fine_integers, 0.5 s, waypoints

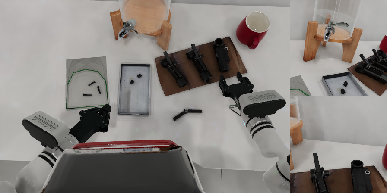R 388 -286 51, 86 11 -50, 13 -99 1, 47. L 280 88 112, 70 -53 -48, -48 -85 23, 1. Camera 105 -15 796, 29 0 -96, -1 -100 0
38831,-28613,5122,-26685,-1814,-15353,4712,28028,8769,11201,23346,-4462,12608,148

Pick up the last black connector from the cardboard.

43086,-27855,2448,-26605,-1804,-15397,4804,28024,8772,11192,23353,-4440,12588,152
